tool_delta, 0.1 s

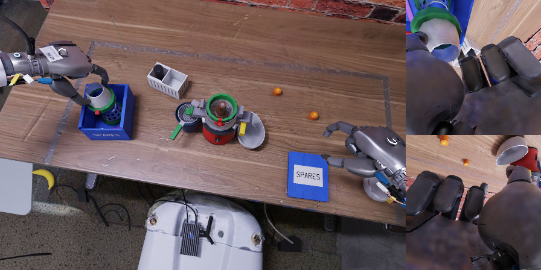R 301 630 217, -47 85 25, -18 19 -97, 41, tips -54 -138 232, -51 -186 233, -20 -138 138, 3 -141 131, 16 -149 122. L -294 647 375, -2 100 0, 51 1 86, 49, tips -74 143 214, -75 205 215, -36 150 119, -14 155 117, 2 161 108. Camera 810, 0 93 36, 100 0 0

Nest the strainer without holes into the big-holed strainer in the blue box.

R525509492503498508503t500500500i500500500r500500500 L506510506499499500451
